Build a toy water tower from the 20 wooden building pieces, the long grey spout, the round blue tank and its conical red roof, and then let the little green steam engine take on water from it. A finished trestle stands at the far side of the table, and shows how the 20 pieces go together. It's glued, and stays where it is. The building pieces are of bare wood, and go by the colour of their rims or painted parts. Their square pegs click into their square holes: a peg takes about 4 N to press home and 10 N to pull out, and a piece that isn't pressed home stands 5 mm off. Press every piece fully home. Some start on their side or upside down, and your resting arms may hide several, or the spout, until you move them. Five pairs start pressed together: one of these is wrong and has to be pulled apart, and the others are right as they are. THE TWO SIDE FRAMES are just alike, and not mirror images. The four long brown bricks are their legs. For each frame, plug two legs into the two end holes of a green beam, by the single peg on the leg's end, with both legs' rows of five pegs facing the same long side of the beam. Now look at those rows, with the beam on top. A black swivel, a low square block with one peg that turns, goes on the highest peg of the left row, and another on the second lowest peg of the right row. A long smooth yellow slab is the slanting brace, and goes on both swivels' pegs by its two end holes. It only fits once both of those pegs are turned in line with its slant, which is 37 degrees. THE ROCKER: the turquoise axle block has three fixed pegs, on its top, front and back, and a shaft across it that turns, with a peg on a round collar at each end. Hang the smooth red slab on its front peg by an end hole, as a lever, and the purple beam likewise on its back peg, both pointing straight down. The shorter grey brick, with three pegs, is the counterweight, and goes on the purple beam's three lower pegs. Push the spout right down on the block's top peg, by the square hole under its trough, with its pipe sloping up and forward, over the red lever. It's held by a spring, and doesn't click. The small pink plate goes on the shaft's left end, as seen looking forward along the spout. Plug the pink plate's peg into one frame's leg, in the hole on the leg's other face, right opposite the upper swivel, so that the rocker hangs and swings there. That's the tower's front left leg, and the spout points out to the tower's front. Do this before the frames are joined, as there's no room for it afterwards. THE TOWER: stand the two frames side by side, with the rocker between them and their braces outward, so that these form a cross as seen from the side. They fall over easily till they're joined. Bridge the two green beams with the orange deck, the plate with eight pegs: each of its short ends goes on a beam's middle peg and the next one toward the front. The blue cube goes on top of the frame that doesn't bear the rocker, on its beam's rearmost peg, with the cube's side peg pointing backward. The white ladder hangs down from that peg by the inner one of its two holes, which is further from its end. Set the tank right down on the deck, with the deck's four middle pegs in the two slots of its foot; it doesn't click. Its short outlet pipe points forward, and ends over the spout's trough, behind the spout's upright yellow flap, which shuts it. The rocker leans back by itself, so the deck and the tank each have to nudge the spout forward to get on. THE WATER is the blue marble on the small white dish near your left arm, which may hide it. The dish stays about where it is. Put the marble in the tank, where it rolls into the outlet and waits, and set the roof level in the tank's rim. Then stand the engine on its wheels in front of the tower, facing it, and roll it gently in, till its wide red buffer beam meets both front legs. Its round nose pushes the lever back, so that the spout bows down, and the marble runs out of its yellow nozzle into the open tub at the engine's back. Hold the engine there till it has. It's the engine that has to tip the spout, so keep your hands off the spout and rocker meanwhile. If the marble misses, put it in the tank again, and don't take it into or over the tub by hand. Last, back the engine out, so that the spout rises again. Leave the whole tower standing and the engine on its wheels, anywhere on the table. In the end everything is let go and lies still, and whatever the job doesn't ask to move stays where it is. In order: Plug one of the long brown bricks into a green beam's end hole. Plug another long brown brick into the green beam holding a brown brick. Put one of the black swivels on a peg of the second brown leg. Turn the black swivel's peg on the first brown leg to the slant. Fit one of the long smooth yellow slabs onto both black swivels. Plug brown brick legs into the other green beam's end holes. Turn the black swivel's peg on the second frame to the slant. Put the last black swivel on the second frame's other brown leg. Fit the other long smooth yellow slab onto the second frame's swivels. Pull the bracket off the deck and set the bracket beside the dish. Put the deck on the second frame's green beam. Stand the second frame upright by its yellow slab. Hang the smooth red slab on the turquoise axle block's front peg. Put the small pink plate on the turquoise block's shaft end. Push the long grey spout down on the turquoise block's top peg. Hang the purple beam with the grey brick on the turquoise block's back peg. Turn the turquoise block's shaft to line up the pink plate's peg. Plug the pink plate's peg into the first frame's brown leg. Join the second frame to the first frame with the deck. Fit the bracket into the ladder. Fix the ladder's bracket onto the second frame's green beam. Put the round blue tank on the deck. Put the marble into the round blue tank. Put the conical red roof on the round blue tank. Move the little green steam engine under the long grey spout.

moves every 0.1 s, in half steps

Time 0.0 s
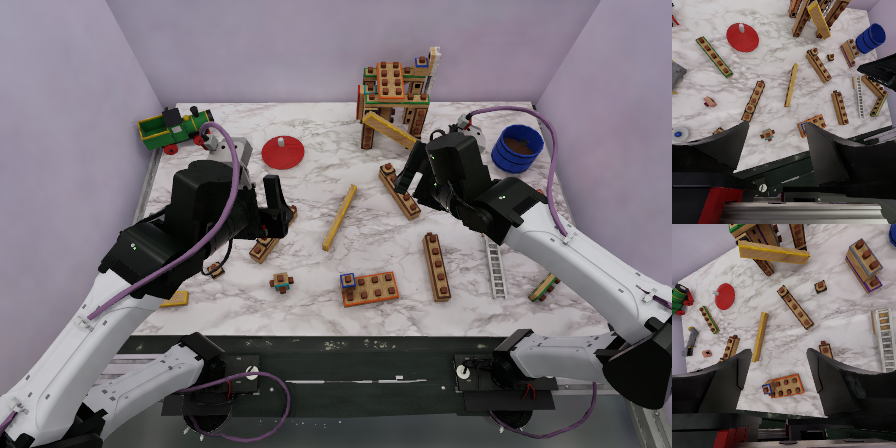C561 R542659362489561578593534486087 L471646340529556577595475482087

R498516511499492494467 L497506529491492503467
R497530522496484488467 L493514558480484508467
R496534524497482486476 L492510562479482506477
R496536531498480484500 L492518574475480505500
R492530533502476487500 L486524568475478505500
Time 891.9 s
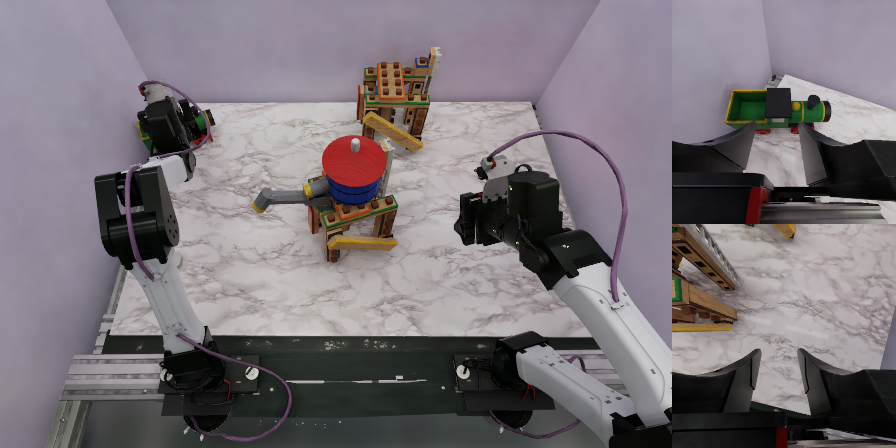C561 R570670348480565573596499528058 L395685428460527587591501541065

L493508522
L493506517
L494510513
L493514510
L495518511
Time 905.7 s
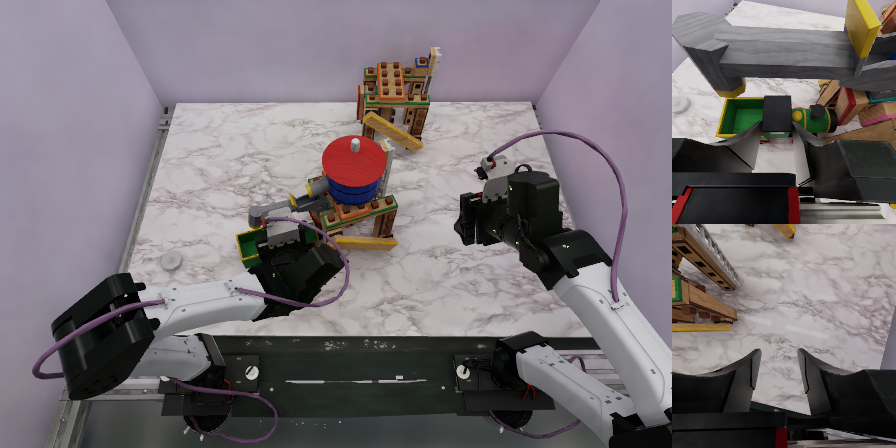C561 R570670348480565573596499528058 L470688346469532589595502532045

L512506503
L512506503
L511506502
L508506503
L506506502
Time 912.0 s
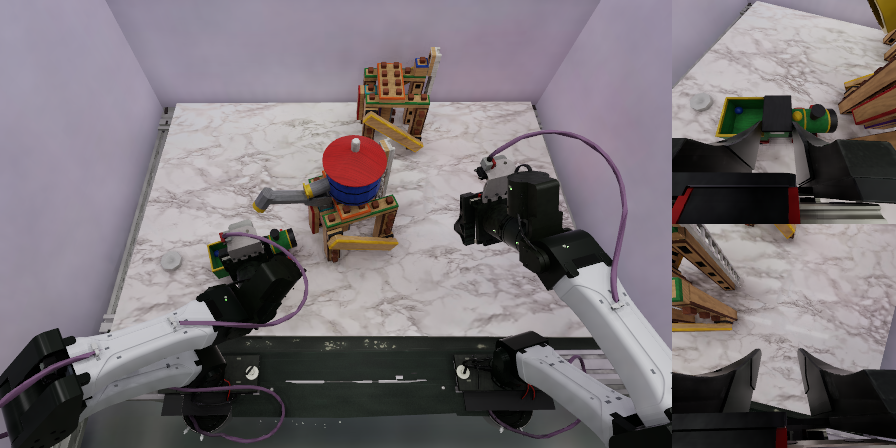C561 R570670348480565573596499528058 L454687340469531590594498533045

L483508496499498509490
L489506498498498506490
L494506498
L498504499
L498504499
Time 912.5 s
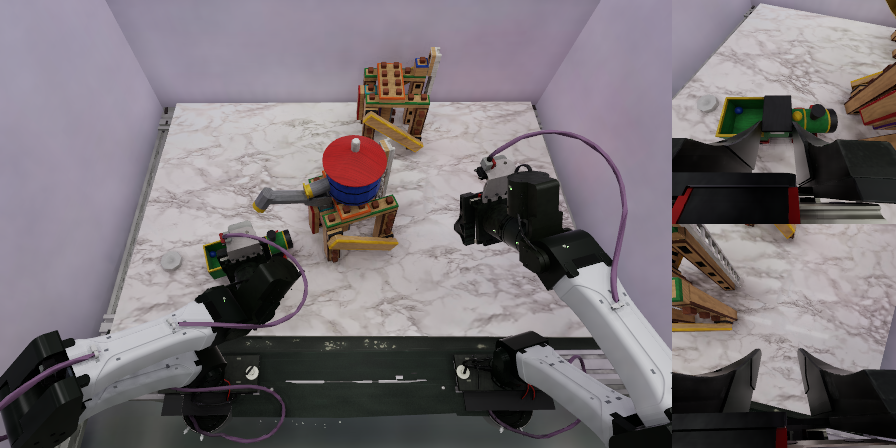C561 R570670348480565573596499528058 L453688339468530590594501534045

hold
hold
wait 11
L501502498498500499524
L501502498498500499524
L501502498500502500523
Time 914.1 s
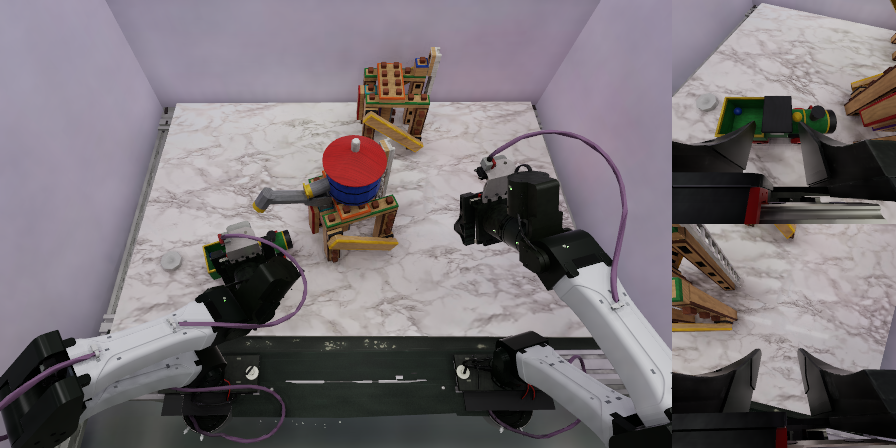C561 R570670348480565573596499528058 L453688339467530589594499535067

hold
hold
hold
hold
hold
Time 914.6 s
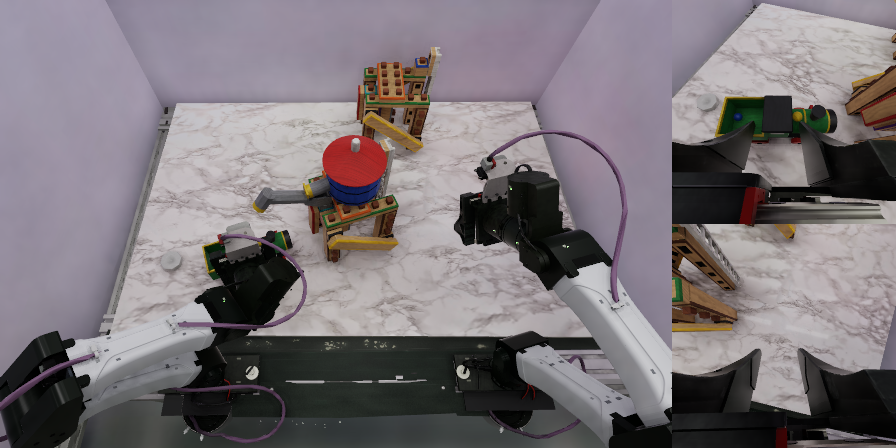C561 R570670348480565573596499528058 L452688339467530589594500535068

hold
L504500501
L504500501
L504500501
L504500501
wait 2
L501496498
L502490494500502500500
L502486494
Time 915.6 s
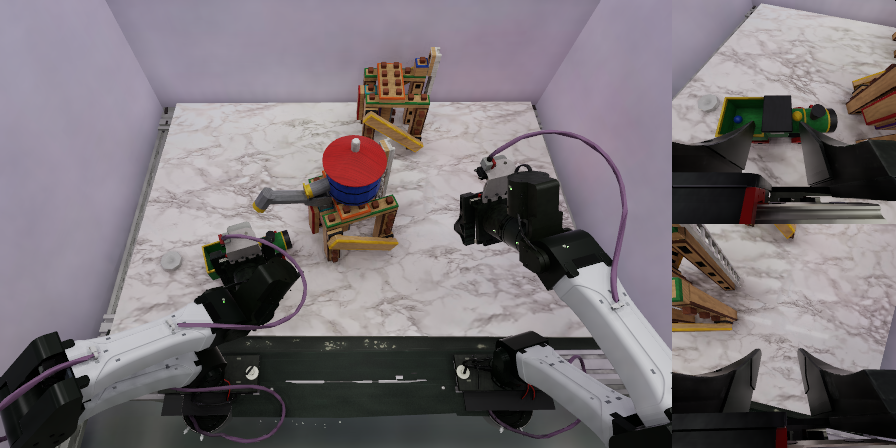C561 R570670348480565573596499528058 L452688339468530590594501534068

L501480491
L500476493
L500470493
L502462494
L502460494
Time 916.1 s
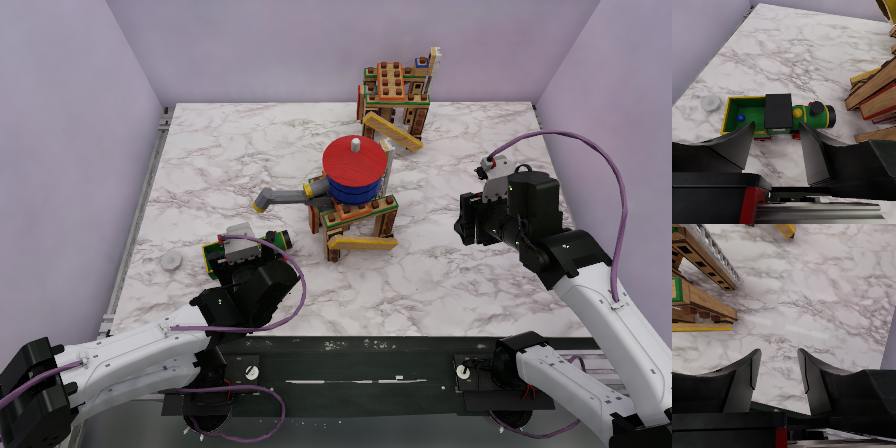C561 R570670348480565573596499528058 L453686337469531590595502531068

L500458493
L497458491
L492458490504494501500
L491456489504494501500
L486454488506492502500
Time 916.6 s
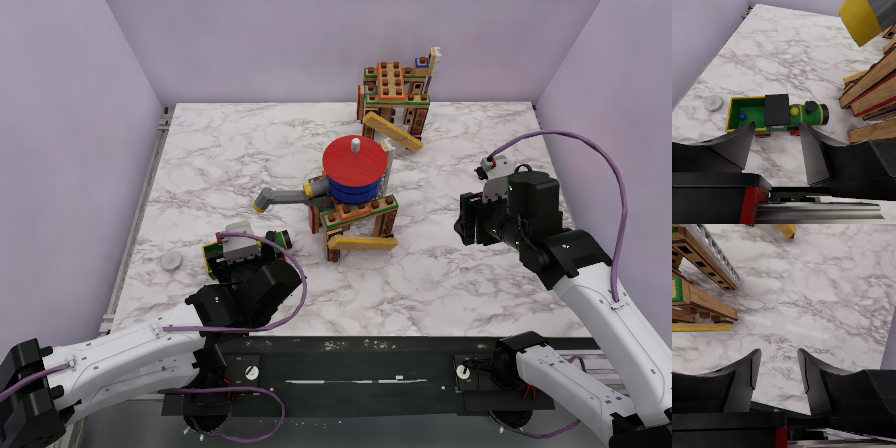C561 R570670348480565573596499528058 L454682336471533590595502530068

L486452488506492502500
L484450487506492502500
L483450486506492502500
L482448483508492503500
L482448483507492504500
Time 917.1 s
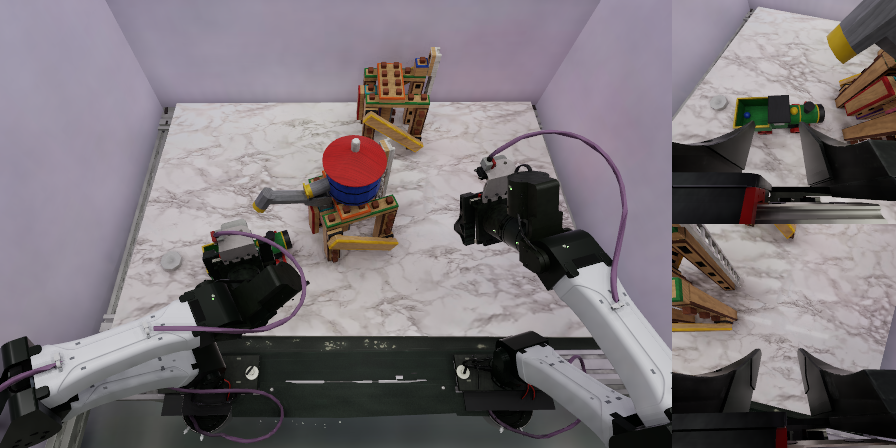C561 R570670348480565573596499528058 L454677333471534590595501530068

L482456488507492504500
L480464494507492504500
L479474498507494504500
L486476500507494504500
L487476501508494503500
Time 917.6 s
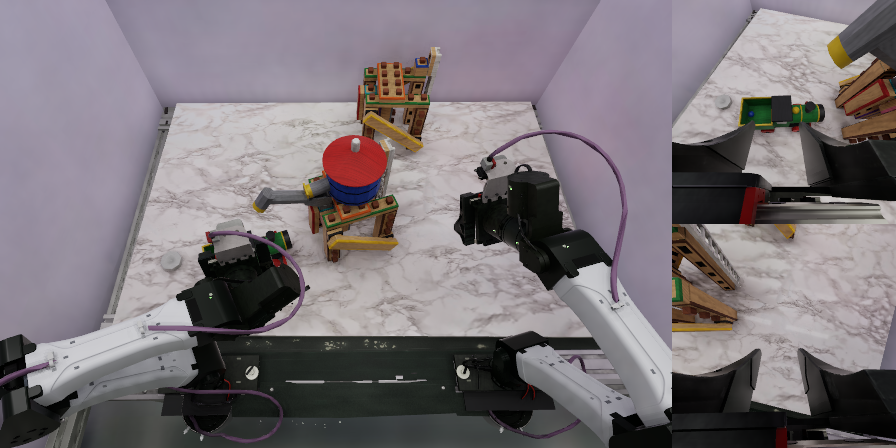C561 R570670348480565573596499528058 L453674332470534589595501531068

L489478502508494506500
L491476503508496503500
L493482503506498502500
L497490501
L497496501
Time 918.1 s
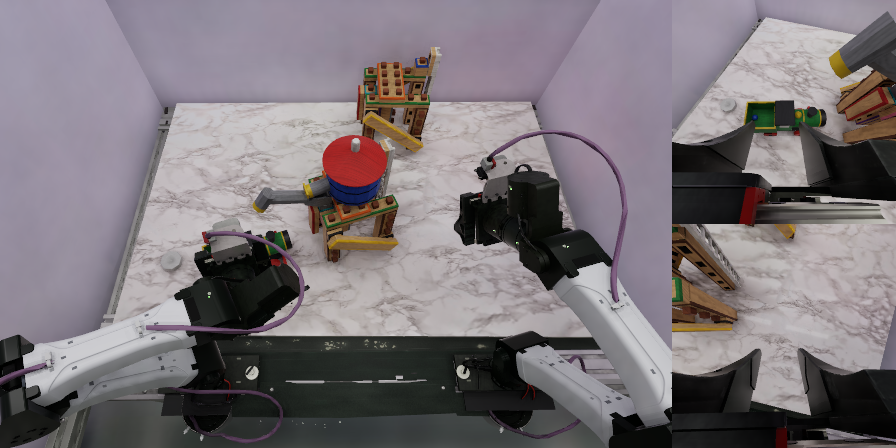C561 R570670348480565573596499528058 L452672332468530590594501534068

L500500500
hold
hold
hold
hold
hold
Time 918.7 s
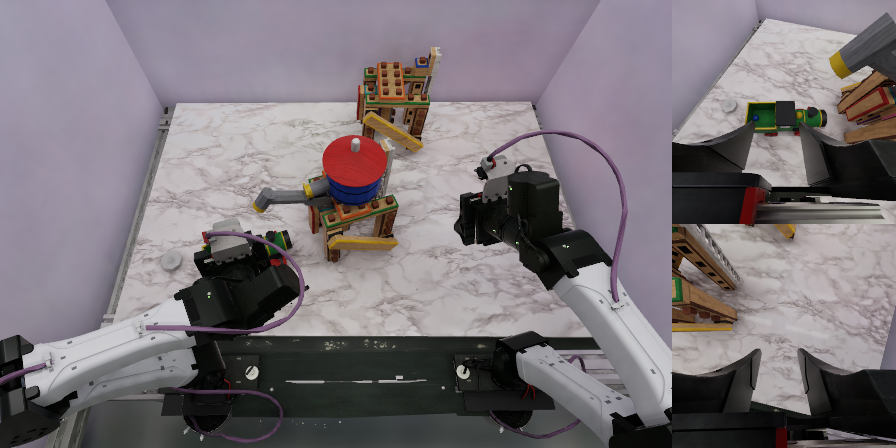C561 R570670348480565573596499528058 L451672332468530590594502533068

hold
hold
hold
hold
hold
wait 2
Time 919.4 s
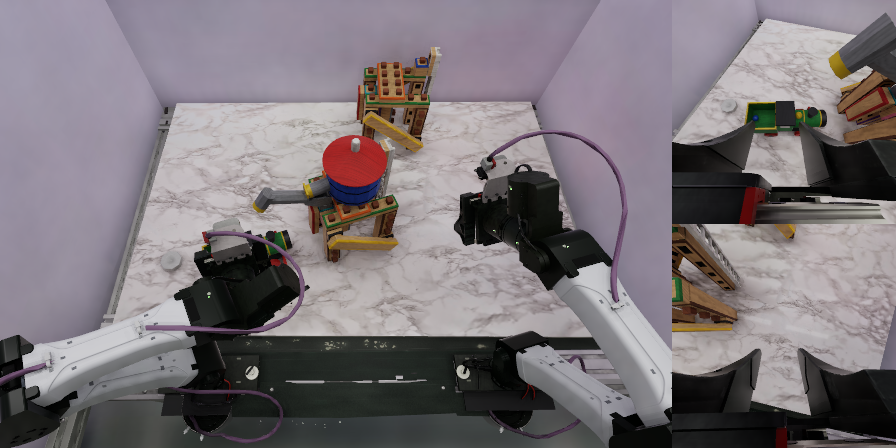C561 R570670348480565573596499528058 L451672332468530590594502533068

done
